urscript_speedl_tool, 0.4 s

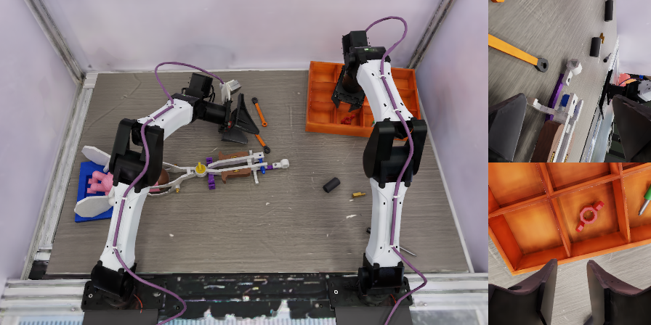R 282 854 674, 15 92 36, 92 1 -39, 32. L 1 893 601, 92 38 -4, 36 -90 -24, 89. Camera 962, -1 87 49, 100 2 0

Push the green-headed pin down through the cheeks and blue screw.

speedl(in_tool([0.031, 0.096, 0.049, -0.06, -0.16, 0.23]), a=5) # right
rq_move(161) # right
speedl(in_tool([0.000, 0.000, 0.000, 0.00, 0.00, 0.00]), a=5) # left
rq_move(0) # left
